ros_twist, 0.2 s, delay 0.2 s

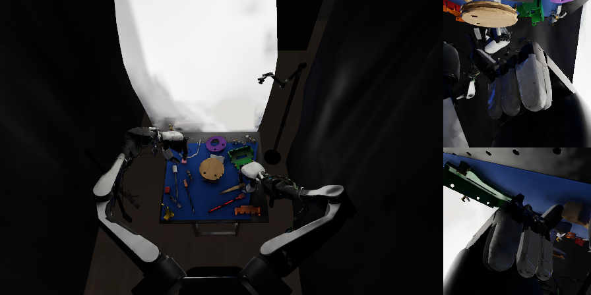R 391 -127 14, -25 76 -60, -95 -32 -1, 27, tips 47 101 66, 49 47 72, 27 75 4, 40 74 -11, 54 71 -26. L 449 152 153, -77 -57 -30, 59 -80 0, 18, tips 31 -97 70, 28 -55 72, 13 -73 13, 26 -76 -3, 41 -77 -15. Camera -139 -24 1206, 53 0 -85, 0 -100 0

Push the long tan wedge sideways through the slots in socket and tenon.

right_twist: {linear: {x: 0.001, y: 0.001, z: 0.002}, angular: {x: -0.01, y: -0.01, z: 0.00}}
right_gripper: {position: 0.000}
right_thumb: {thumb_x: 0.000, thumb_y: 0.000, thumb_z: 0.000}
right_index: {index_x: 0.000, index_y: 0.000, index_z: 0.000}
right_middle: {middle_x: 0.000, middle_y: 0.000, middle_z: 0.000}
right_ring: {ring_x: 0.000, ring_y: 0.000, ring_z: 0.000}
right_little: {little_x: 0.000, little_y: 0.000, little_z: 0.000}
left_twist: {linear: {x: 0.000, y: 0.000, z: 0.000}, angular: {x: 0.00, y: 0.00, z: 0.00}}
left_gripper: {position: 0.023}
left_thumb: {thumb_x: 0.000, thumb_y: 0.000, thumb_z: 0.000}
left_index: {index_x: 0.000, index_y: 0.000, index_z: 0.000}
left_middle: {middle_x: 0.000, middle_y: 0.000, middle_z: 0.000}
left_ring: {ring_x: 0.000, ring_y: 0.000, ring_z: 0.000}
left_little: {little_x: 0.000, little_y: 0.000, little_z: 0.000}
